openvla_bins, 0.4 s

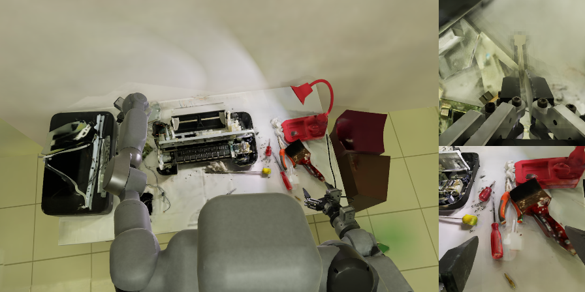R 364 153 1288, -24 -52 82, 96 -26 11, 88. L -383 -54 1511, -26 32 91, 51 -76 41, 8. Camera 1423, 1 -34 -94

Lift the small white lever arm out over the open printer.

128 128 128 128 128 128 255 130 127 119 127 128 128 0
